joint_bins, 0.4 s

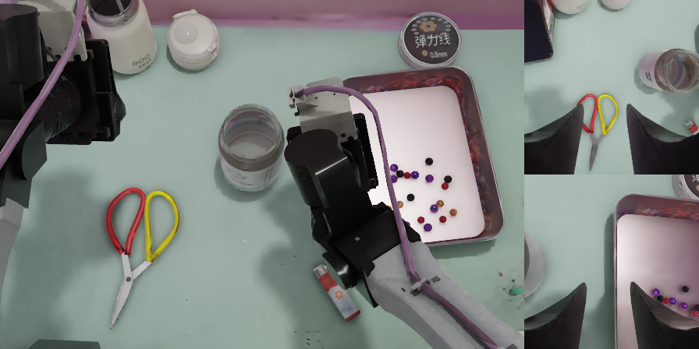R joints 34 72 33 0 28 5, 307 -96 93, 83 0 -56, 16 -96 23, 41. L joints -1 69 73 -53 10 -5, 297 178 236, 64 -18 -75, -6 -98 19, 41. Camera -1 -12 954, 30 1 -95, 4 -100 0

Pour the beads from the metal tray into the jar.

129 128 128 128 129 128 122 129 128 130 130 129 128 120
